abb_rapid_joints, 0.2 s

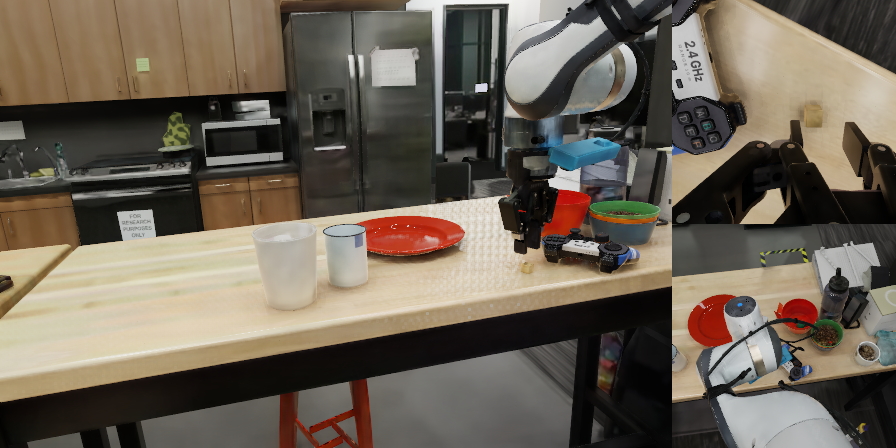R joints -5 -17 -4 -140 -1 124 -10, 437 -68 51, -1 0 -100, -2 100 0, 35. Camera 3 605 314, 80 -53 -27, -57 -82 -7
MoveAbsJ [-4.8,-16.9,-4.2,-140.3,-0.8,124.2,-10.1], vmax, fine, tool0;
g_MoveTo 35.3;

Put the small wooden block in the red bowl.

MoveAbsJ [-5.1,-16.6,-4.0,-140.4,-1.6,124.6,-9.2], vmax, fine, tool0;
g_MoveTo 35.0;
